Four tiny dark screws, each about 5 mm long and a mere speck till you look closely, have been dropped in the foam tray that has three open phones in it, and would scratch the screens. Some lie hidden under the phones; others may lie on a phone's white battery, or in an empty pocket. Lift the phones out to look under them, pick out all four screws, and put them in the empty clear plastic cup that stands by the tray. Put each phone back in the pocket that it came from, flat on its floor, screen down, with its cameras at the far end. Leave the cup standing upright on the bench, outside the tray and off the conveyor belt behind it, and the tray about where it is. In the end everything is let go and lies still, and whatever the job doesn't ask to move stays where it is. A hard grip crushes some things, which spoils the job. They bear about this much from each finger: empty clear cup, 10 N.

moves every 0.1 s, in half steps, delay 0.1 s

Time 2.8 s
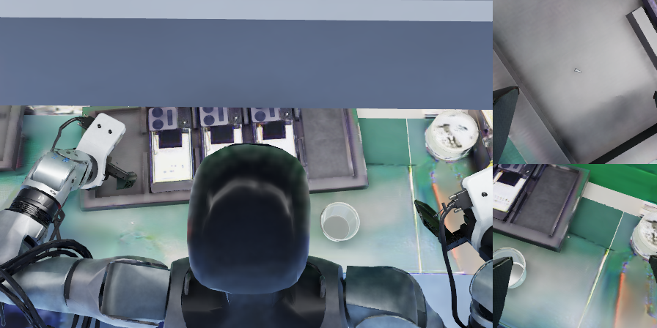C570 R568710313467560573592502539082e570706250 L442755340522591535586499449082e423695286

L501488510
L499492506
L500496504
hold
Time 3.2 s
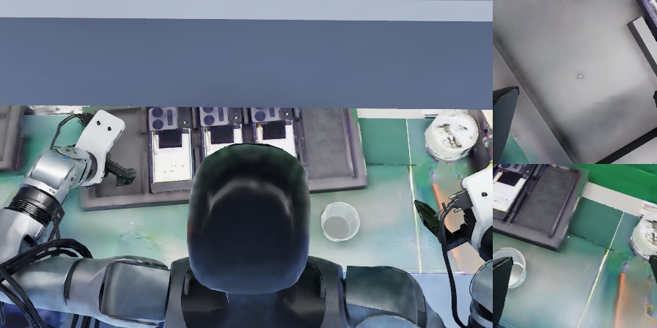C570 R568710313467560573592502539082e570706250 L442754341522591536586500449082e423695286

hold
L500502502500500500460
L500504504500500500460
L500506504500500500460
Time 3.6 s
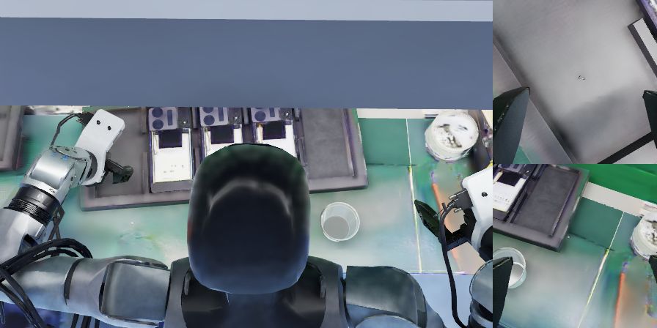C570 R568710313467560573592502539082e570706250 L442754341522590537586500450059e423695286

L502510502498500500465
L500510504500500500478
L500510502500500500491
L498510502
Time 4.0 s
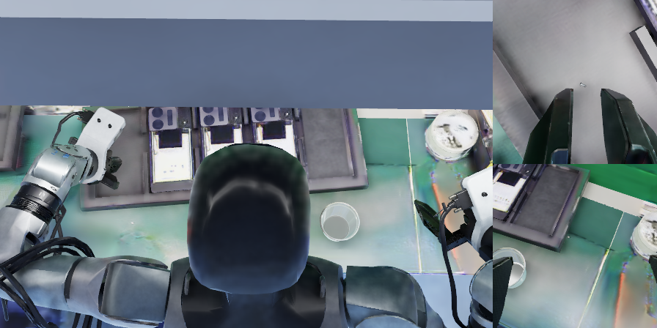C570 R568710313467560573592502539082e570706250 L442755342522590537587499450015e423696287

L500510502
L500510502
L500510504
L500510502
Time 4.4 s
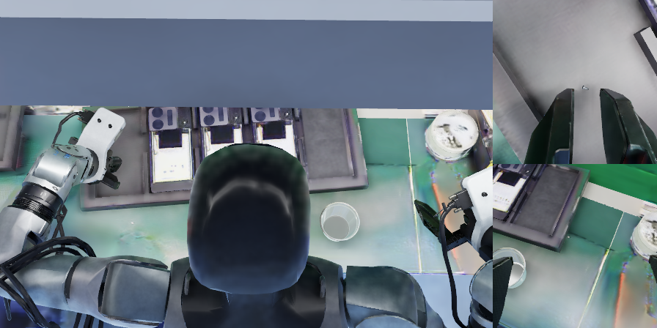C570 R568710313467560573592502539082e570706250 L442756343522590537587499450015e424697287

L500512500
L500512498
L500512500
L500510498
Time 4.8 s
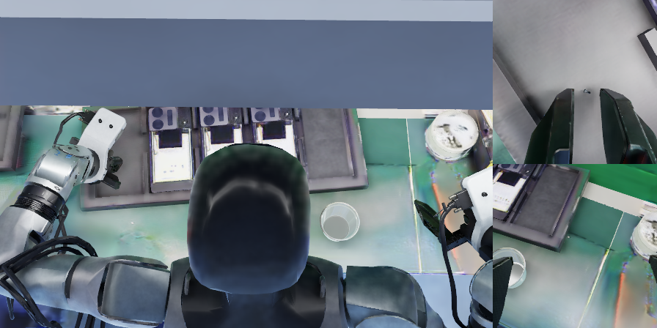C570 R568710313467560573592502539082e570706250 L442757343522590537587499450015e424698287

L500510498
L500508500
L500512498
L500510498
